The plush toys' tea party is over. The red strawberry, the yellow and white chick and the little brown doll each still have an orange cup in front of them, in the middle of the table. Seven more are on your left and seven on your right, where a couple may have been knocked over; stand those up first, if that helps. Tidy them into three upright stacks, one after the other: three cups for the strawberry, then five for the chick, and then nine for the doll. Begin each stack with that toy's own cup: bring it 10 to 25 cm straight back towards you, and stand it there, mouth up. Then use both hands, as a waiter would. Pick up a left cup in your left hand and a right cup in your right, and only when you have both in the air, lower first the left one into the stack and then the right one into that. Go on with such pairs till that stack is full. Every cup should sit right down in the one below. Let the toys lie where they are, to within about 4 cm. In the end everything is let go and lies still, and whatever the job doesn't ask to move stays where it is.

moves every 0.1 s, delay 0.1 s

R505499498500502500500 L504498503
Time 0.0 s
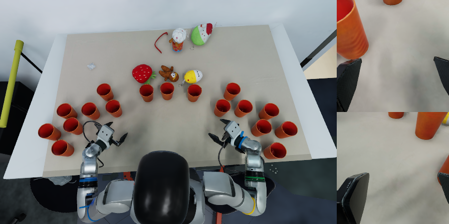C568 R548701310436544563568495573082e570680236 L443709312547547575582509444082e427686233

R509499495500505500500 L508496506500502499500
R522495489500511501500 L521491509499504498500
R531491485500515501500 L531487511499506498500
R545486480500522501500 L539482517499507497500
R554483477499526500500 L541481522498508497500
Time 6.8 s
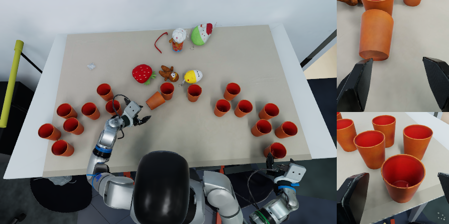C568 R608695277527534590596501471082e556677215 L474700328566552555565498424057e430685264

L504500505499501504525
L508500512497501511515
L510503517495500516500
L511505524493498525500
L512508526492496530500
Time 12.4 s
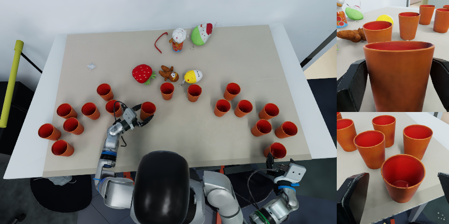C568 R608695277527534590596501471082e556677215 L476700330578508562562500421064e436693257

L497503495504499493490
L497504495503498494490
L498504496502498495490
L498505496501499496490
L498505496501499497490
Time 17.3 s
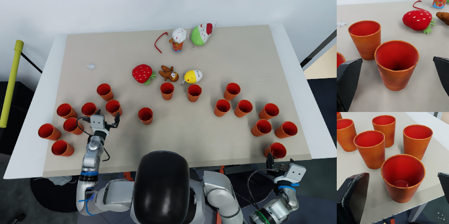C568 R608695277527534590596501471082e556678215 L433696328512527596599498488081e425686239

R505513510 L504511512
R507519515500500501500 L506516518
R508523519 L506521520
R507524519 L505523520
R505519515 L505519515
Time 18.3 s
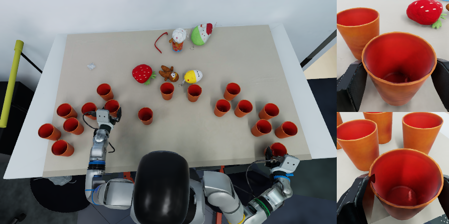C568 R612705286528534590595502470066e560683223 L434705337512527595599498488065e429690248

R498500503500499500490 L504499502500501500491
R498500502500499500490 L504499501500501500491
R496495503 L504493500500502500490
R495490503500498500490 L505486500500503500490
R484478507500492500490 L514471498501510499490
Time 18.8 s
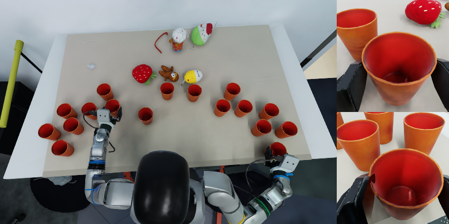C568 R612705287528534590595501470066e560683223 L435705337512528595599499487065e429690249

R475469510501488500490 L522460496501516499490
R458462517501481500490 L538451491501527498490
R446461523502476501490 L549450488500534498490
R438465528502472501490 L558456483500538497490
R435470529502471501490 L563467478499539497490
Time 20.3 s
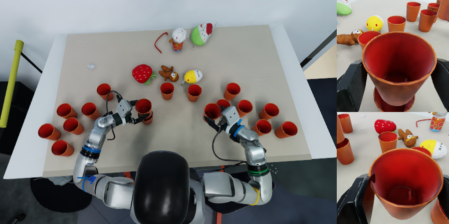C568 R536678320437532571574499567066e574676248 L474682325581528551553498416065e423678261

R428498510496486501490 L499497502
R428498506496488500490 L499498501
R436499502496491499490
R445499500496493499490
R463500499497495499490
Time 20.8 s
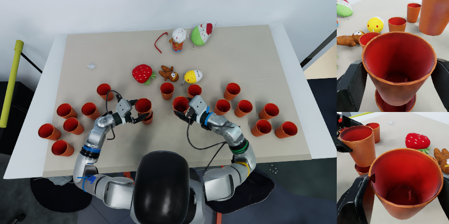C568 R505675325425533557560500580066e567678271 L474682326581527551554498416065e423677261

R475500500498497499490
R488499501
R493497500
R497497501
R497495501
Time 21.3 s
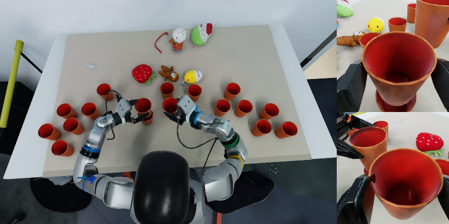C568 R498676324424536554558502581066e561679278 L474682326581527551554498416065e423677261

R497495501
R497495501
R498496501
R499498501
hold
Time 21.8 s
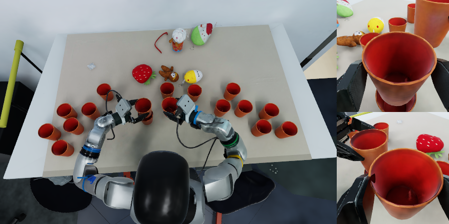C568 R497675324423535554558501582066e561679278 L474682326581527551554498416065e423678261

hold
hold
L500503500
L500505499501499501490
L499510499
L500513499
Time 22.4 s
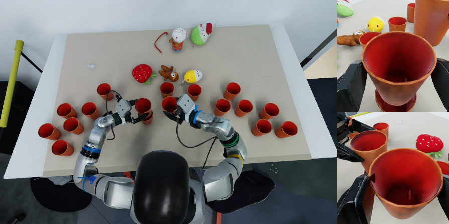C568 R497675324423535554558501582066e561679278 L474683326581527552554498416065e423678260

L500514500
L500516500
L501520500
L501524499
L501526499
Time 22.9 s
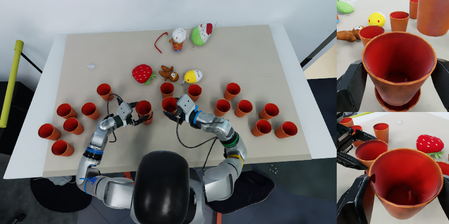C568 R497675324423535554558502582066e561679278 L473689326581526553555499416065e424681259

L500526499
L501520499
L501515498
L501508498499501501518
L502505498499501501518
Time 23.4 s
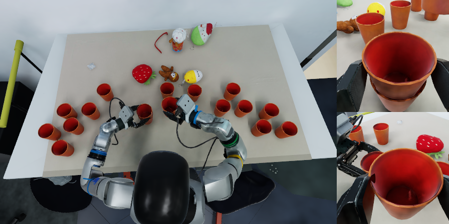C568 R497675324423535554558501582066e561679278 L473696326580526553555500417065e426684258

L502503498499501501512
L502503498
L502503498
L502503498
L501502499
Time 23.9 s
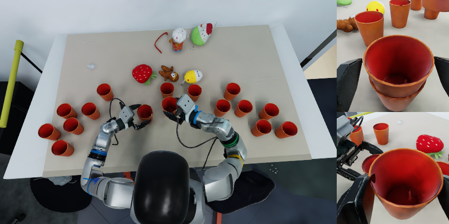C568 R497675324423535554558501582066e561679279 L473697326581527553555499416081e426684257

R495499500 L498499497
R491498500 L495497496
R480498499500498500490 L487490492
R471499498499496500490 L481484490
R458499500499494499490 L471476484500499499500
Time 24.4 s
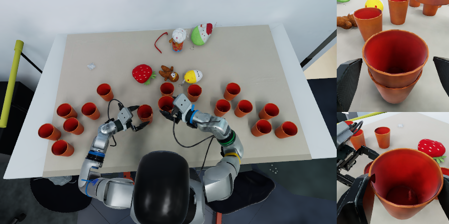C568 R492673324422533553557501582066e557679282 L470697324580530552554500416081e424682255

R451501501499494499490 L464470481500498499500
R454505503499494498490 L454464477499495501500
R462508506499495498490 L448459477499493503500
R475508507500496498490 L443462478497488506500
R483507505500496499490 L441464482496483507500
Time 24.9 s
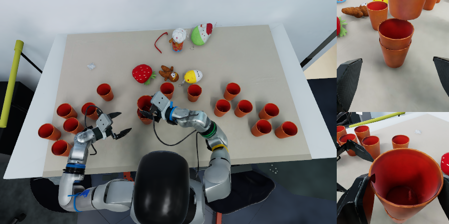C568 R472673325417534545548501588066e544677290 L451688312575538555560497420081e417672242

R492504503 L438474480497476506500
R496500501 L434482478498471505500
L432492473501468502500
R499498500 L432499470503467501500
L433508468506466500500
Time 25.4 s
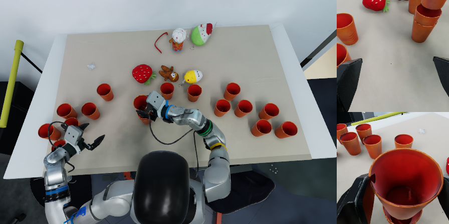C568 R470674326416534542546501589066e542677291 L424682301547545576586497449081e419667225

R499498499 L433515469506465500500
L433521470507464501500
L434526470506464501500
L442524473504469501500
L450522475501474501500
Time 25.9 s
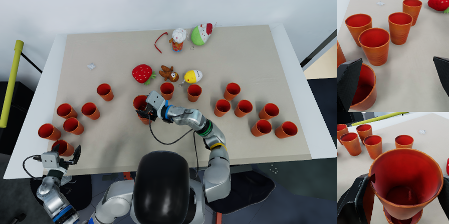C568 R469674326416534542545501589066e542676291 L400689289506535593600497495081e429676214

L464515480499482501500
L474510484499488501500
L486505489498494501500
L491503491498496501500
L495501493499498501500
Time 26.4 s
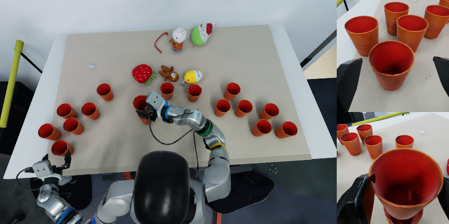C568 R469674325416534542545501589066e542676291 L386695283483533593598497519081e431679215

L495501493
L496500494
L497500494
L498500496
L499500498
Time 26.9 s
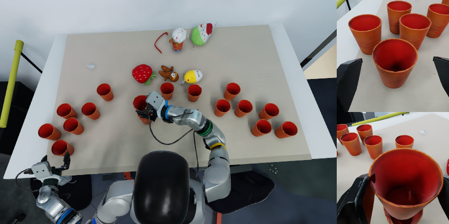C568 R469674326416534542545501589066e542677291 L385695282481534592598497521081e432679214

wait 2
R500503501
R500505502
R500510502
R501515502
R501517502
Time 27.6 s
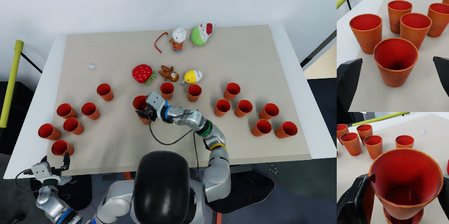C568 R469675326416533542545501589066e542677290 L385695281481534592598498521081e432679214

R501517502
R501521501
R502525501
R501526501
R501525501
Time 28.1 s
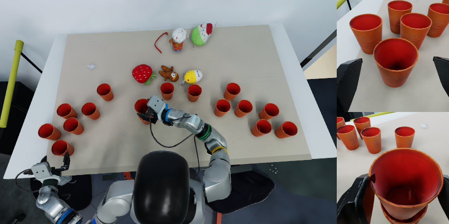C568 R469682326416534542545502589066e543681287 L385695281481534592598498521081e432679214

R500519500
R501514500
R501508500500500500516
R501506499499500500516
R501504499499500499511
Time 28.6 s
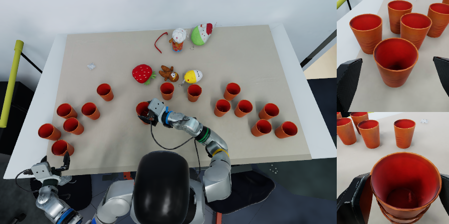C568 R469689326416533542545501589075e544683285 L385695281481534592598498521081e432679214

R501504499
R501504499
R501503500
R500503500
R503500498
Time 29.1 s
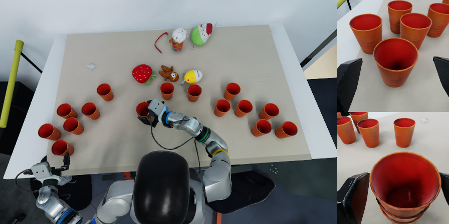C568 R469690326416534542545501589080e545683284 L385695281481534592598498521081e432679214

R506497496
R514491492
R521486490
R533481488500501501500
R541477486500502501500
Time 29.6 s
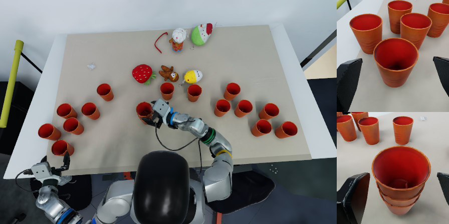C568 R476687324417535543546501589080e550682283 L385695281481534592598498521081e432679214

R548479491499504500500
R549482496499505500500
R551493510498509499500
R552501520498511498500
R554512533497515497500
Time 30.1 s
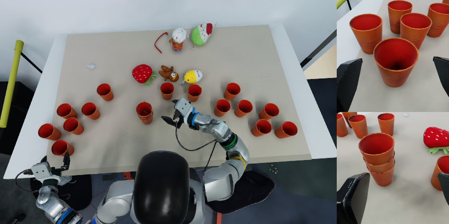C568 R497682324422538550554501584080e563679276 L385695281481534592598498521081e432679214

R557518542497518496500
R557524546496520496500
R558527546496521495500
R553525538496519496500
R548521531496516496500
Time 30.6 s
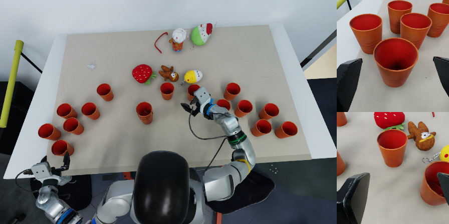C568 R520691342440546566574502567080e567676273 L385695281481534592598498521081e432679214

R535514519497511497500
R525508512498508498500
R513503505499504499500
R508500503
R504498502
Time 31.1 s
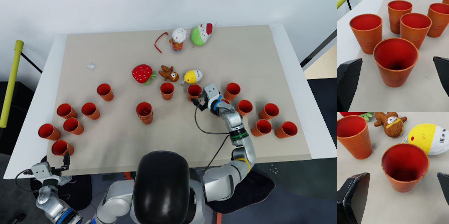C568 R531697348451551571583502556080e567676274 L385695281481534592598498521081e432679214

R504498502
R503497502
R503497502
R502498501
R502499501
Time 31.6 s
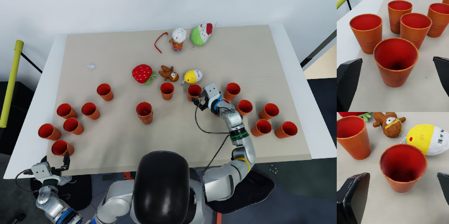C568 R532697349451551571583502556080e566676275 L385695281481534592598498521081e432679214

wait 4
R499502502
R497504505
R492511511501500500500
R488518514
R488521516
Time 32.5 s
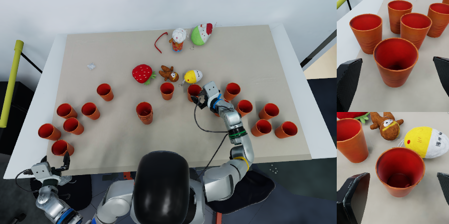C568 R531698352452549572583501555080e565676276 L385695281481534592598498521081e432679214

R489522516
R491518511
R494514507
R496508502500499499474
R496504500500498500474
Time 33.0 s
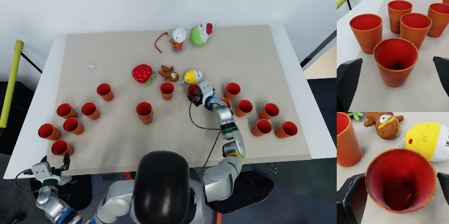C568 R528704357452549573584501555075e559678280 L385695281481534592598498521081e432679214

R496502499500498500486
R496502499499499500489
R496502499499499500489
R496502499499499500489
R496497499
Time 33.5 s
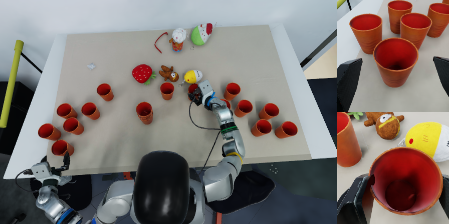C568 R528705357452549572583500555067e559678281 L385695281481534592598498521081e432679214

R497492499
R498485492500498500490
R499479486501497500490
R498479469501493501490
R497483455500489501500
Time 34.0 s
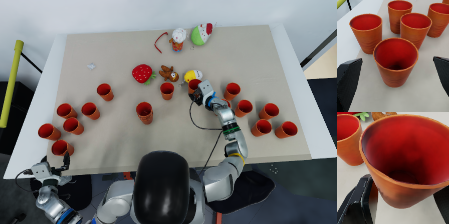C568 R527701354450551570581500558058e562677278 L385695281481534592598498521081e432679214

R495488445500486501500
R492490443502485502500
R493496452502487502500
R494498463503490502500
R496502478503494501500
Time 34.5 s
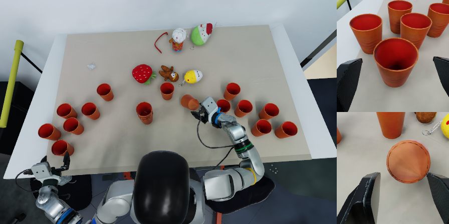C568 R528700332439552560571501571056e572676264 L385695281481534592598498521081e432679214

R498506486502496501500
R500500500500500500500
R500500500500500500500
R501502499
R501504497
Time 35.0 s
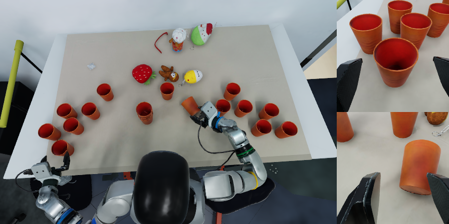C568 R526700327435550557566500575056e573676260 L385695281481534592598498521081e432679214

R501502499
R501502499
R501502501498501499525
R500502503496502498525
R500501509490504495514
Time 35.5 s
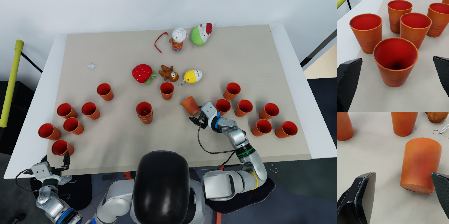C568 R526700327435551557566500575073e572676261 L385695281481534592598498521081e432679214

R499502513485506493500
R499504518477508490500
R500508519471509487500
R501510518467510485500
R504513515465511484500
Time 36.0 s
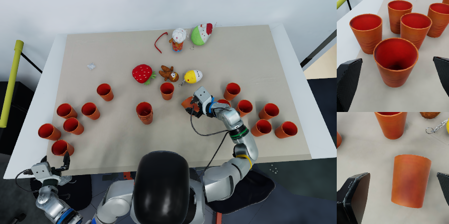C568 R523696337448570548572506569080e566670279 L385695281481534592598498521081e432679214

R506514509470510486500
R510514506475509488500
R509513502484507492500
R508508502490505495500
R506505500495503497500e495491503
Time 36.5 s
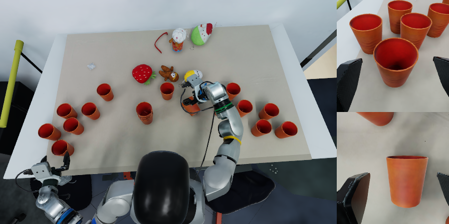C568 R523699342465590525581516557080e551657295 L385695281481534592598498521081e432679214

R503501502
hold
hold
R499498501
R500498501
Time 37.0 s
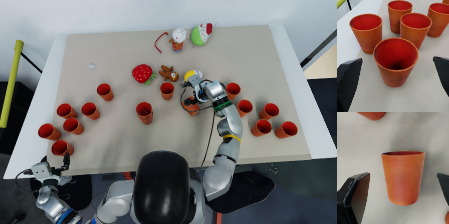C568 R524700342468592523582515555080e550655296 L385695281481534592598498521081e432679214

hold
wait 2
R499503500
R498507500
R496518501
R494527502
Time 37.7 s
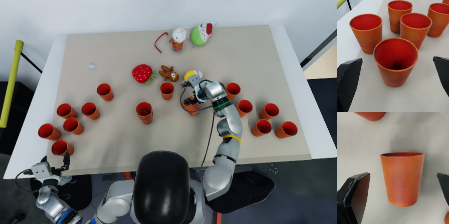C568 R524701342468592523582515555080e550656296 L385695281481534592598498521081e432679214

R495531504500500501500
R498532505
R499525503
R500518502
R501509501500500499475
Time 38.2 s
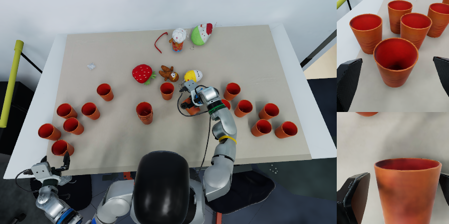C568 R521713343466591523582517555080e547662296 L385695281481534592598498521081e432679214

R501506500500500499475
R501504499500500499486
R501503499500500499490
R501503498499500500490
R501503498499500500490
